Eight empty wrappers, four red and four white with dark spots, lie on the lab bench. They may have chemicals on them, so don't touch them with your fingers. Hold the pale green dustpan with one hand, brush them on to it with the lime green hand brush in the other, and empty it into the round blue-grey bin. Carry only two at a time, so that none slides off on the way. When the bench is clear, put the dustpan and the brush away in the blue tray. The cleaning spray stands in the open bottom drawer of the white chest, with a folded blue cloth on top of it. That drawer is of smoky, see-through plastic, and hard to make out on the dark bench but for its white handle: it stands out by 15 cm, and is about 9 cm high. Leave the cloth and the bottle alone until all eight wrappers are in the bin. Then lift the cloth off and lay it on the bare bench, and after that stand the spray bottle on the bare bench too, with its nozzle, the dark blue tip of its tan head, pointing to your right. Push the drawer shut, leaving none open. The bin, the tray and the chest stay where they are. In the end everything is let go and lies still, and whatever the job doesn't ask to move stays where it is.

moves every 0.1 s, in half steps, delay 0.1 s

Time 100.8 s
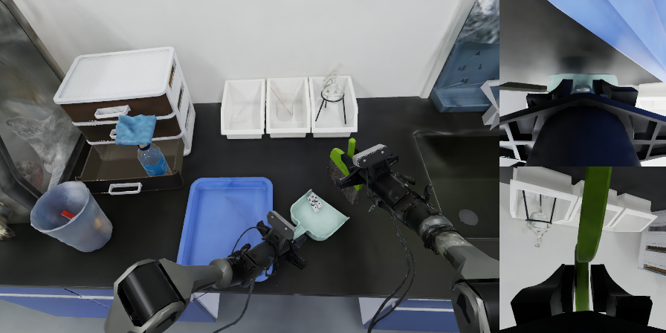C554 R553664377465530589409512460016 L515697336563551559430503571026

R528504528500502496500 L463404514507492489490
R530504524500502496500 L451414511505490492490
R530504524500504498500 L441418512504488494490
R521508517 L459438513504492494490
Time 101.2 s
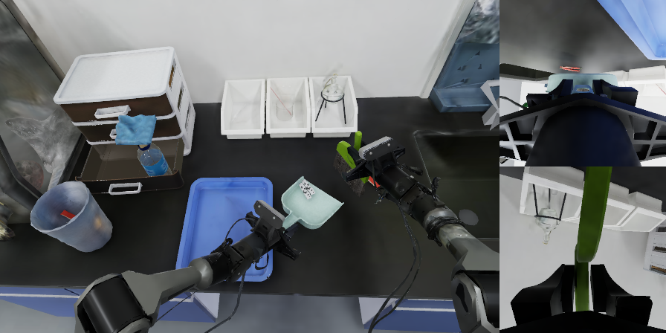C554 R557662381466529589409514461016 L509685337561549562427504568026

R523508515 L453446511504490494490
R527508516498504500500 L441450510504488494490
R531506518 L428446509504486494490
R525510514498504498500 L447456510504488494490
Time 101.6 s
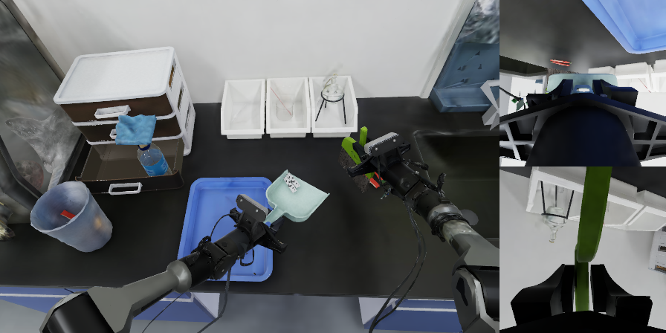C554 R561662383467528590409515462016 L499678338558549565423507563026

R525510512498504500500 L444460508504488496490
R529510512 L436462506504486498490
R533510514498506502500 L424460507502484498490
R527512512498506500500 L442466508504486498490
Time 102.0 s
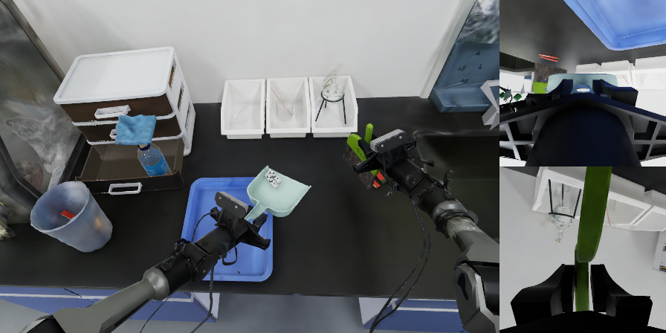C554 R565661385468527591408516463016 L487672338552549570417508556026

R527512512496506500500 L440468506502486496490
R529512512496506500500 L432468504504484498490
R533512514498506502500 L422468503502480498490
R527512512 L440474506502484500490
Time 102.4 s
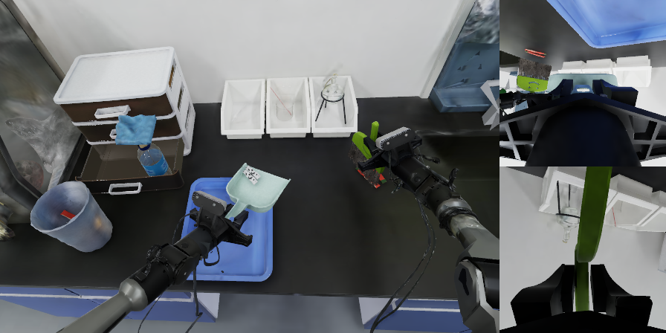C554 R569661387470527591408516465016 L475667337545549574412509547026

R527512512 L440476506502484500490
R527512512 L434474504502480500490
R531510514 L422472501502478500490
R525512510496504502500 L440480504502482500490
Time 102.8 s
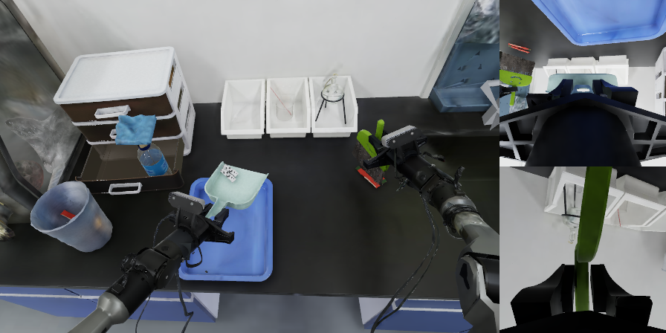C554 R573661388470527591408516465016 L463663336537550579408510537026

R525512510496504502500 L440480504500480502490
R527510512498506502500 L432478502500478502490
R531510514498506502500 L422474501498474502490
R527510512498506502500 L442478504500480504490
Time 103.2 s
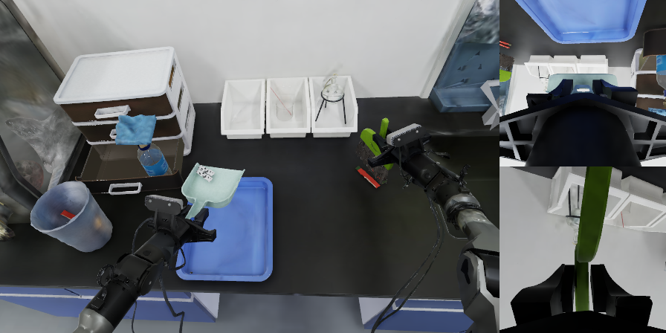C554 R576662390470526592408516465016 L451660334526551582403510524026

R525510512496506502500 L442476504500478504490
R527510512496506502500 L432470504502474504490
R529510514498506502500 L420464503500472504490
R525510510498506502500 L444472508500480504490
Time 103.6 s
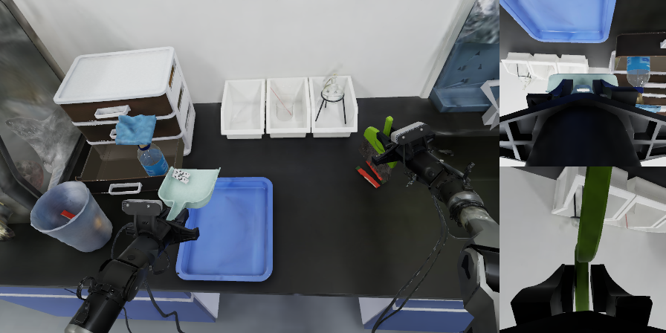C554 R579662392470527592408516465016 L440657332513553584401509509026

R525510510498506502500 L444474506500480506490
R527508512498506502500 L436472502500476504490
R531506514498506502500 L422470501498470504490
R533508516498506504500 L418468499498468506490
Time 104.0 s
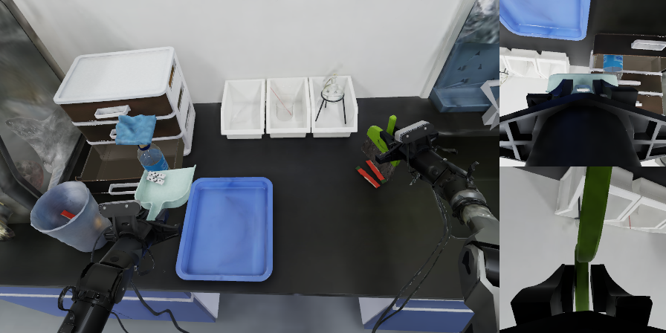C554 R581663393470526592408516465016 L429653329500554584400508495026

R533508516498506504500 L418470497496466506490
R531508514498506502500 L422472497496468506490
R531508514498506502500 L419476493494468506490
R531506514498508502500 L417478489495466508490
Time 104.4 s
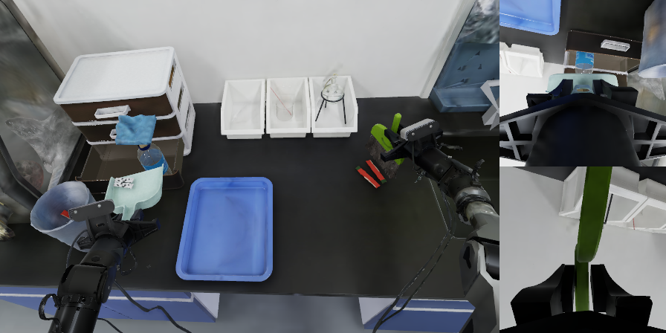C554 R585663395469526591408515464016 L418649327486556581403507478026

R529506514498508502500 L423482489495470508490
R531506514498508502500 L423486483494468506490
R531504514498508504500 L420490477494466506490
R531504512498508504500 L428492479492470507490
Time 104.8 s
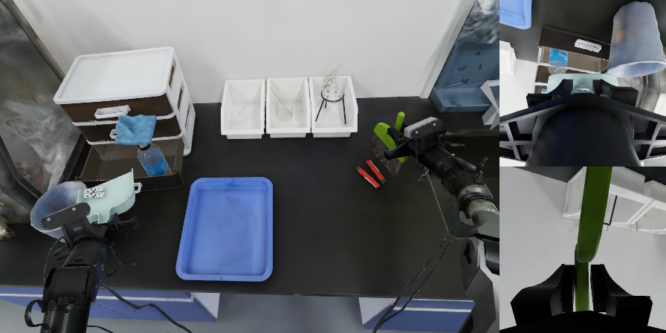C554 R587664397469526591408515464016 L406647322470558576409506460026

R529504512498508504500 L429492481486470503490
R527504510500508502500 L429490483480470499490
R523502509500508502500 L436486502469478492490
R520500507500508502500 L447486522461486485490
